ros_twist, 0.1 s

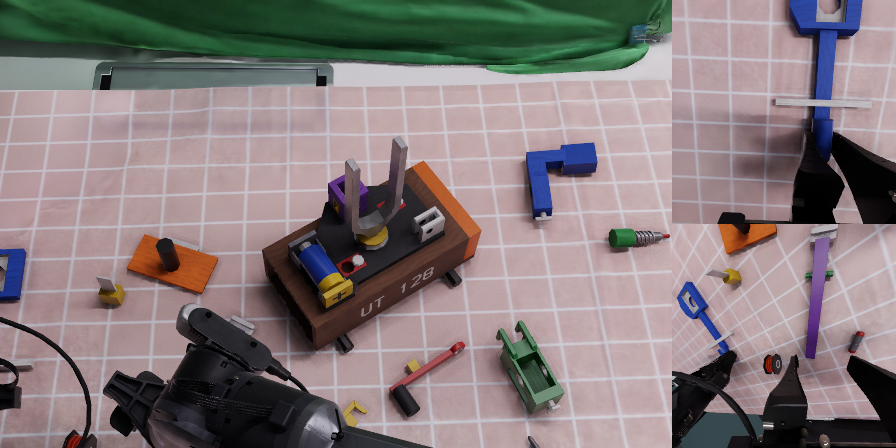R 224 170 65, 14 28 -95, -43 -85 -31, 66. L 264 387 20, 27 2 -96, 8 -100 0, 21. Camera -1 14 861, 49 1 -87, 3 -100 0

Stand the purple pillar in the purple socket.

right_twist: {linear: {x: 0.000, y: 0.000, z: 0.000}, angular: {x: 0.00, y: 0.00, z: 0.00}}
right_gripper: {position: 0.066}
left_twist: {linear: {x: -0.001, y: 0.000, z: -0.003}, angular: {x: 0.00, y: 0.00, z: 0.00}}
left_gripper: {position: 0.000}
